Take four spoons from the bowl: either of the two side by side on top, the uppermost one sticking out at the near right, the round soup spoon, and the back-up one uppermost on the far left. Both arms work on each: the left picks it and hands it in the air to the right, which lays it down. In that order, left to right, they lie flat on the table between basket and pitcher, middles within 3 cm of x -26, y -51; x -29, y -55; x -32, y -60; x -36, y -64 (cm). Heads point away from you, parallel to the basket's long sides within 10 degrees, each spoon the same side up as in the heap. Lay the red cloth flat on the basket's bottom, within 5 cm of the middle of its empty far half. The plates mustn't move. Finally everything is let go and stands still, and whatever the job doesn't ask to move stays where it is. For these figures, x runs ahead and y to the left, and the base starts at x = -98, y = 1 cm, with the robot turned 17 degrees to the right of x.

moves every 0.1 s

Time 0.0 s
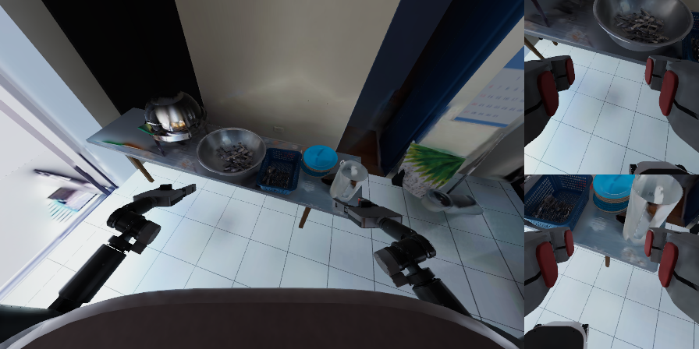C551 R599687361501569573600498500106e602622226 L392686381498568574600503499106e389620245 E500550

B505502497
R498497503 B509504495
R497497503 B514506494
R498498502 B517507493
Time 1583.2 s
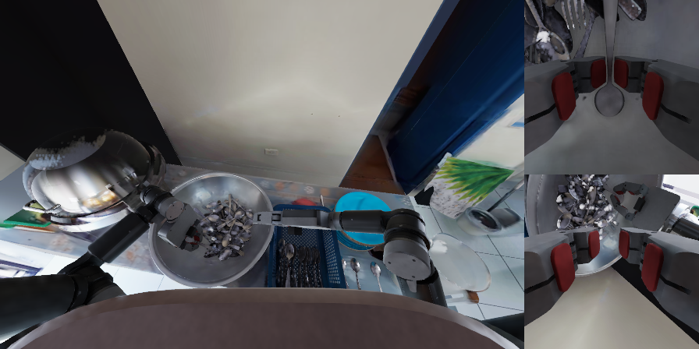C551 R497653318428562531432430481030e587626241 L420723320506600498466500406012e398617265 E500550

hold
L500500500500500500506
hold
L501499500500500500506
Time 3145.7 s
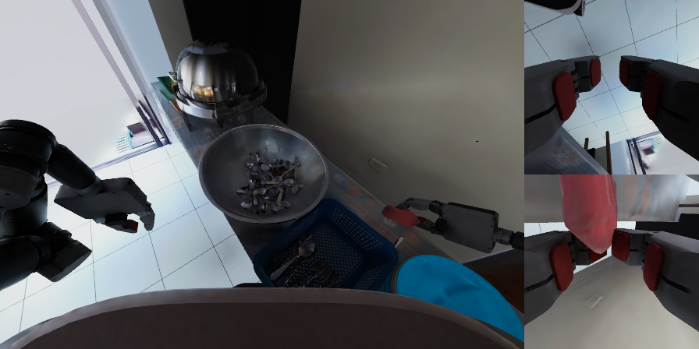C550 R648670347453558567466418547007e657591239 L398646312490599507403491478029e380590284 E500550

L499499499
L500499499500500500505
L500500500500500500505
hold
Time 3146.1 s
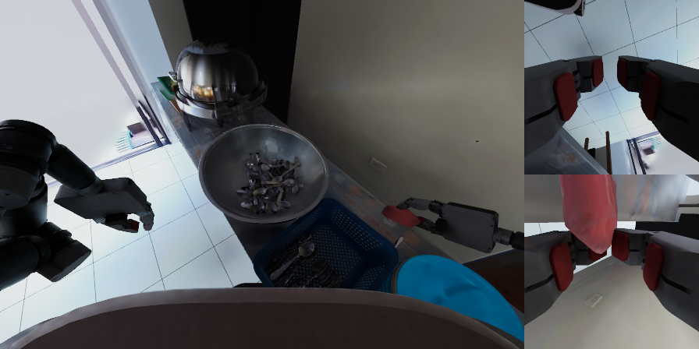C550 R648670347453558567466418547007e657591239 L398646312490599507403491478026e380590284 E500550

L500499500500500500505
L500499500500500500507
hold
hold
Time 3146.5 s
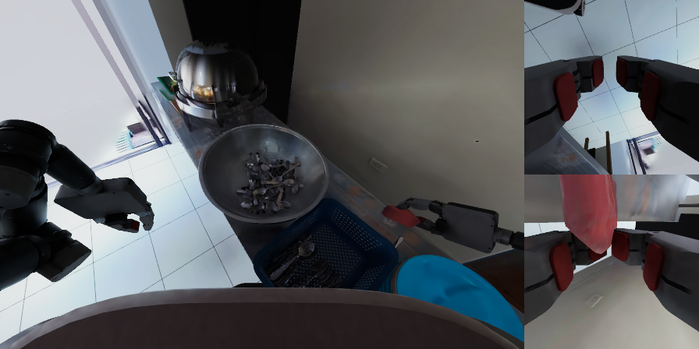C550 R648670347453558567466418547007e657591239 L398646312490599507403491478029e380590284 E500550

L500499499500500500508
hold
hold
L500500500500499500508
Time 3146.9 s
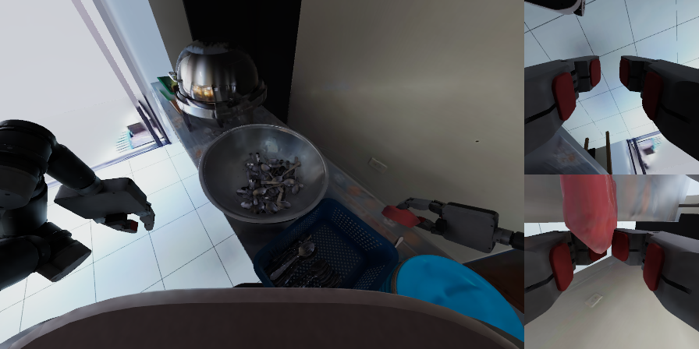C550 R648670347453558567466418547007e657591239 L398646312490599507403491478033e380590284 E500550

hold
hold
L500499500500500500506
hold
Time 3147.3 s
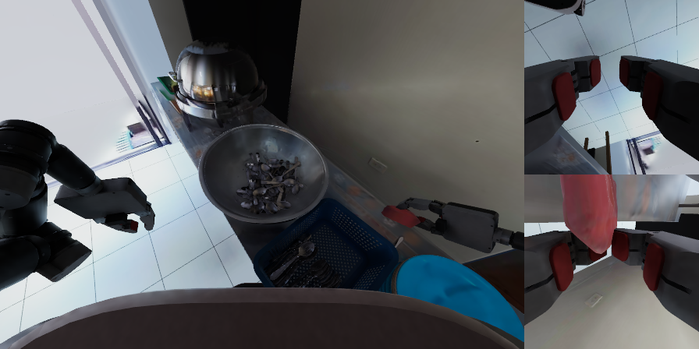C550 R648670347453558567466418547007e657591239 L398646312490599507403491478033e380590284 E500550

hold
hold
L499499499500500500507
hold
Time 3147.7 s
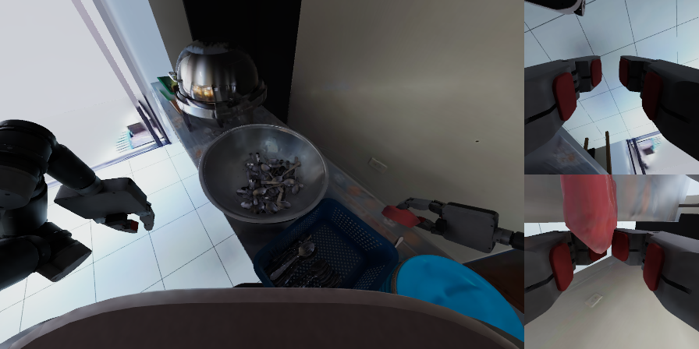C550 R648670347453558567466418547007e657591239 L398646312490599507403491478027e380590284 E500550

hold
L500500500500500500508
hold
hold
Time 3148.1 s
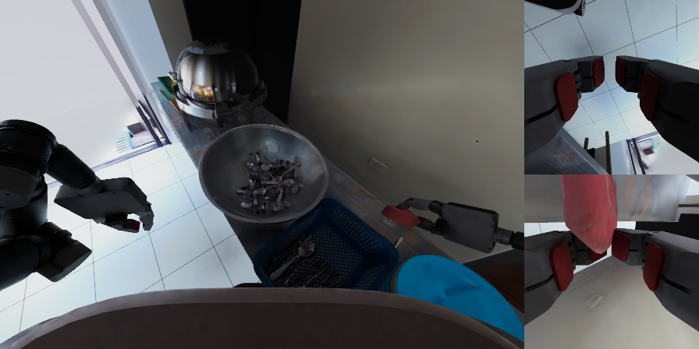C550 R648670347453558567466418547007e657591239 L398646312490599507403491478028e380590284 E500550

L500499500500500500507
hold
hold
L500500499500500500507
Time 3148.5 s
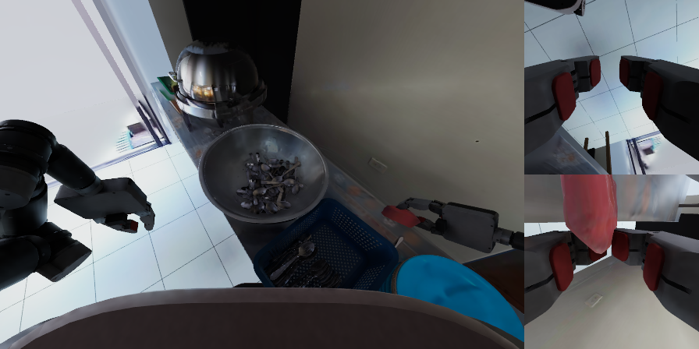C550 R648670347453558567466418547007e657591239 L398646312490599507403491478033e380590284 E500550

hold
hold
L499499500500500500505
L500499500500500500506
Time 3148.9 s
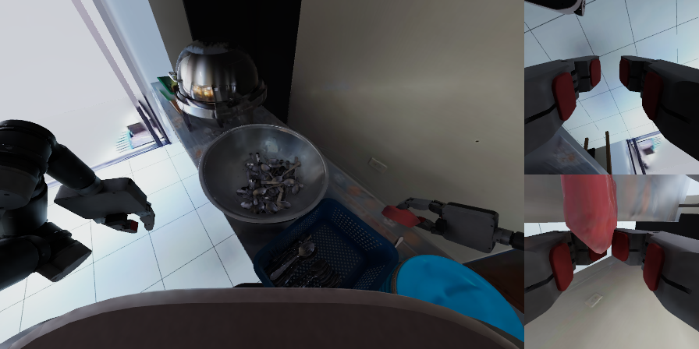C550 R648670347453558567466418547007e657591239 L398646312490599507403491478033e380590284 E500550

hold
hold
L499499500500500500508
hold
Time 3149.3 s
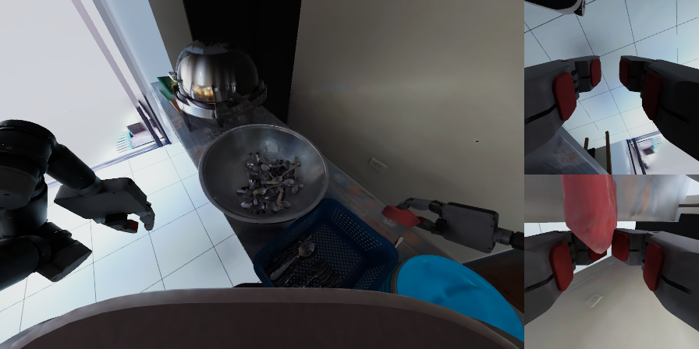C550 R648670347453558567466418547007e657591239 L398646312490599507403491478028e380590284 E500550

hold
L500500500500500500506
hold
hold
